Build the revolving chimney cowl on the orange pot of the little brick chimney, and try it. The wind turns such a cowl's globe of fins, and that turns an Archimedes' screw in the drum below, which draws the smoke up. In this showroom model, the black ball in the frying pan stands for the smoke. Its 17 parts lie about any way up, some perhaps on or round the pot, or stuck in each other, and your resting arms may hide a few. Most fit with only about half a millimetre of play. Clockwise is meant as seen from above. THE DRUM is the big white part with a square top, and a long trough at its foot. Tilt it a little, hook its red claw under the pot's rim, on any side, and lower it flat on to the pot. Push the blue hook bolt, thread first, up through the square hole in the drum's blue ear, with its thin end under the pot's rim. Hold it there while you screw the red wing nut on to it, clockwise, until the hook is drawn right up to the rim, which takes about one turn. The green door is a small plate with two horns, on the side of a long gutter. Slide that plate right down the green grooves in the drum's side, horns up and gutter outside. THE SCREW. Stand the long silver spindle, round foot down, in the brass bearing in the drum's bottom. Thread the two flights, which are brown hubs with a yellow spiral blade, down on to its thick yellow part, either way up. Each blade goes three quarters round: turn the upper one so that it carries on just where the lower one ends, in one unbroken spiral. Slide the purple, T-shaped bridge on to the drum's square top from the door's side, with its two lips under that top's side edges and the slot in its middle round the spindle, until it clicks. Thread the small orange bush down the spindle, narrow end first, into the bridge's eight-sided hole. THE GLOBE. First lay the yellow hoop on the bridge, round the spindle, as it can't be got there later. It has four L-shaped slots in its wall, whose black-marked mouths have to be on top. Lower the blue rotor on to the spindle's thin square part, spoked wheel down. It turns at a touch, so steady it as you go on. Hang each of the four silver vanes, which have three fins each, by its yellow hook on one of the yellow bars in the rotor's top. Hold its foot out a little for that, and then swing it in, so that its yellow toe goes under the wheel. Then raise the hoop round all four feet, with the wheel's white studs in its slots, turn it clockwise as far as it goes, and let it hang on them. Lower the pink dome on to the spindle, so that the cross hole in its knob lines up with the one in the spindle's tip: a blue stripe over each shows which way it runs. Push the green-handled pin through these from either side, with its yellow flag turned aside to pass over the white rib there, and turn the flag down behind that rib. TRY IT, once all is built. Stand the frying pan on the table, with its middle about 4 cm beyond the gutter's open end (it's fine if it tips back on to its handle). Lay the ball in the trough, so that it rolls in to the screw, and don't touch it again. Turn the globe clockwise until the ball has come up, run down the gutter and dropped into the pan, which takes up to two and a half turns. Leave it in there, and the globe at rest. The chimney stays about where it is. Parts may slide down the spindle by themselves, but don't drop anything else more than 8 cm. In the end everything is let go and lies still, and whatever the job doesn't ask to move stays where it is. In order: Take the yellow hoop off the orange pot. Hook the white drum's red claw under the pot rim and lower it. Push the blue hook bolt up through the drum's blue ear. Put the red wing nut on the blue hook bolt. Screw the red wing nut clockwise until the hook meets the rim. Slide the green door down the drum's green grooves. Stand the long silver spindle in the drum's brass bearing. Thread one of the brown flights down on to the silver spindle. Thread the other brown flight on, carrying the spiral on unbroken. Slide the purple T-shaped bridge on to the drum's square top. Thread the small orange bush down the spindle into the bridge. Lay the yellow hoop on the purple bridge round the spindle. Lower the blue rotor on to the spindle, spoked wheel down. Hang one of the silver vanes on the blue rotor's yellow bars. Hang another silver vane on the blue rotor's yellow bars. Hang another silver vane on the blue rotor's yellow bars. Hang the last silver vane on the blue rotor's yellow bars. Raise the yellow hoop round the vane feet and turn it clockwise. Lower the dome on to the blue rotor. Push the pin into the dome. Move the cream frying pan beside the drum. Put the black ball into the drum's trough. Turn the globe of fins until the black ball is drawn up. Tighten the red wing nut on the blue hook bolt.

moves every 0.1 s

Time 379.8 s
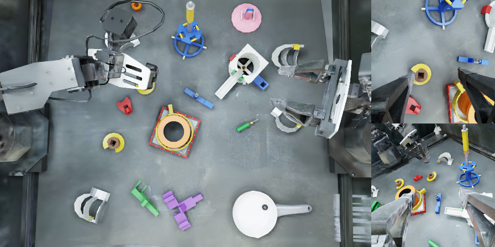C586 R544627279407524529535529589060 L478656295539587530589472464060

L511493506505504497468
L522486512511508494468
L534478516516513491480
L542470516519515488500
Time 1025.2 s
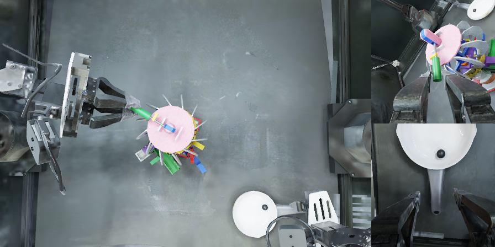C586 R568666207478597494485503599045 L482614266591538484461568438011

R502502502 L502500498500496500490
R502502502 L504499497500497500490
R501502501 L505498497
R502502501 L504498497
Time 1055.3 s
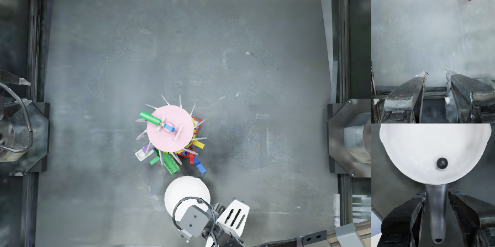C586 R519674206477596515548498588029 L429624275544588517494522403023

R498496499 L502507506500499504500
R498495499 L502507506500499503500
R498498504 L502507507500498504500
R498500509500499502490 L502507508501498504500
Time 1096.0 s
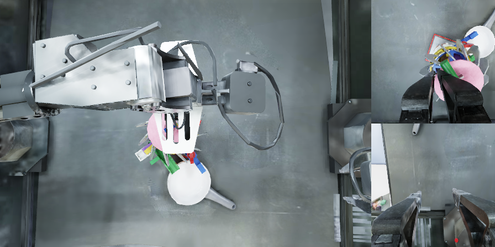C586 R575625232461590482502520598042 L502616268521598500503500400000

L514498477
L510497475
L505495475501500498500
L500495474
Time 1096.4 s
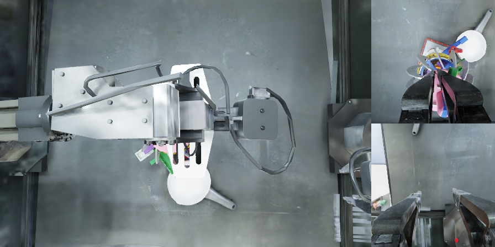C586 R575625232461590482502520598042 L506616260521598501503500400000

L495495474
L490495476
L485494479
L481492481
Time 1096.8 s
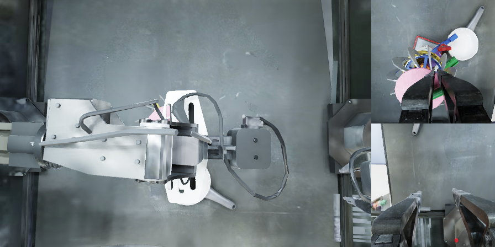C586 R575625232461590482502520598042 L503617251520598501503500400000

L477492486
L475492489
L474494495
L474495498
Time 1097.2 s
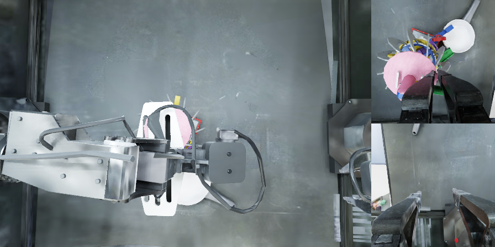C586 R575625232461590482502520598042 L496617248521598501503500400000

L474495505
L472497511
L474498516
L477498520
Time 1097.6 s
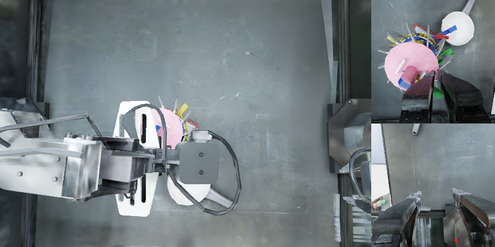C586 R575625232461590482502520598042 L489616248523597500501499400000

L481499530501497501500
L484500535501496501500
L491501539501496501500
L495502544502496502500
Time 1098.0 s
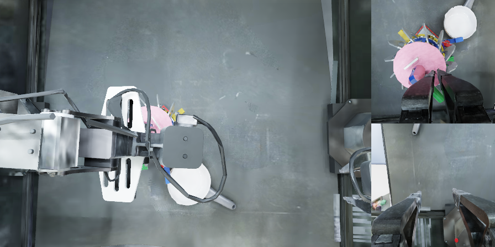C586 R575625232461590482502520598042 L485615252523597497498497400000

L501503546503495502500
L504504548503494502500
L511503549503493501500
L515504547503494501500
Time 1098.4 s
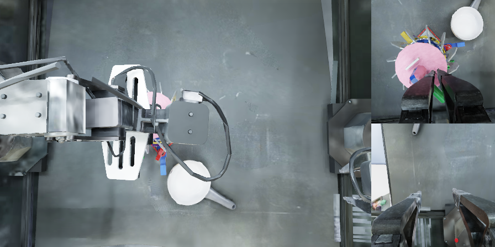C586 R575625232461590482502520598042 L486615259523597497498497400000

L519504541503494502500
L520505537503494502500
L522505530503495502500
L523505526503495502500
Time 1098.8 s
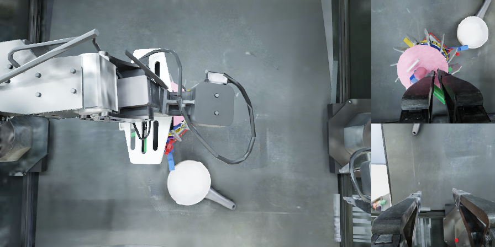C586 R575625232461590482502520598042 L495614264523597498499498400000

L523505519503496502500
L523506513502496502500
L522507503502497501500
L520504496502497501500
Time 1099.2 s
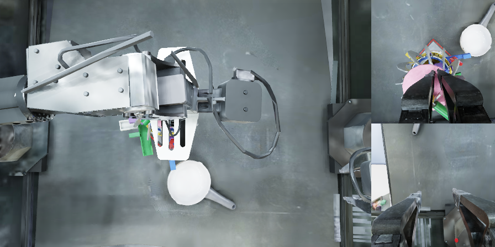C586 R575625232461590482502520598042 L502616266521598500502499400000

L516499490
L514497482
L509496475
L505496474
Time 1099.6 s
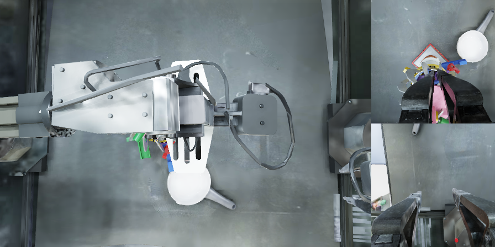C586 R575625232461590482502520598042 L506616261521598501503500400000

L499495474
L494496475500500499500
L489496478
L484493480
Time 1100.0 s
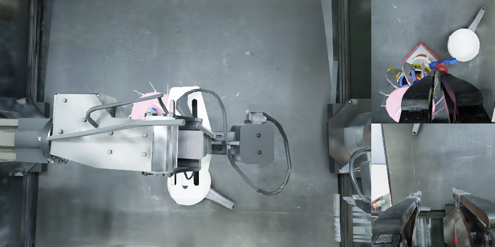C586 R575625232461590482502520598042 L505618253520598500503500400000

L480491483
L477492486
L475493490
L474493496
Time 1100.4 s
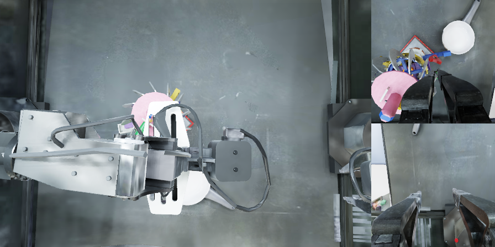C586 R575625232461590482502520598042 L497617248520598500503500400000

L473495502
L474495507
L476496512
L477496515
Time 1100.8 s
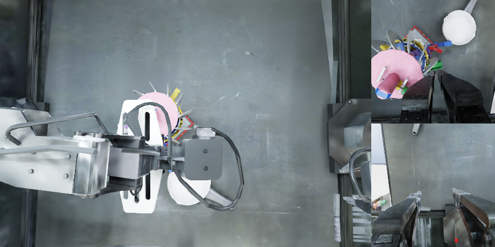C586 R575625232461590482502520598042 L489617249521598500502500400000

L482497521
L485497524
L489497523
L493497522
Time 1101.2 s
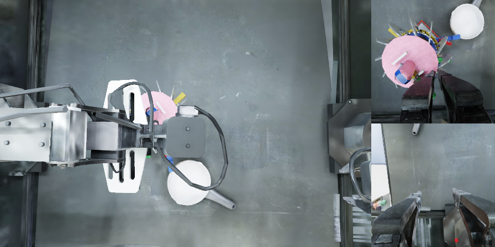C586 R575625232461590482502520598042 L485617256521598500502500400000

L496496517
L498496513
L498497508
L498496506
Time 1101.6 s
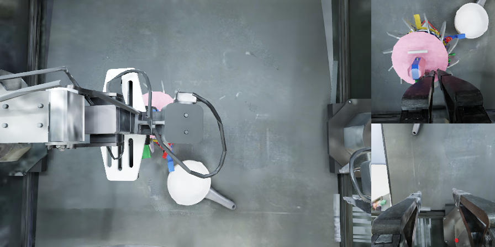C586 R575625232461590482502520598042 L484617259521598500503499400000

L498496504
L498496504
L498496504
L498496504
L498496504
L499498504
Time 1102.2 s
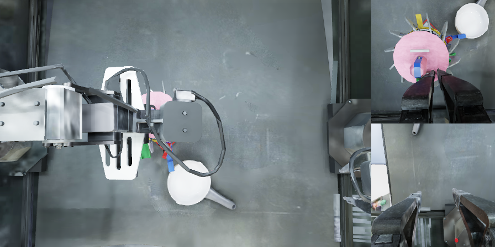C586 R575625232461590482502520598042 L484616259521598500503500400000

L499499502
hold
hold
hold
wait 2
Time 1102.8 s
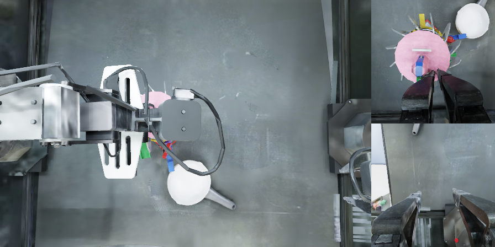C586 R575625232461590482502520598042 L484616260522598500503500400000

hold
hold
hold
hold
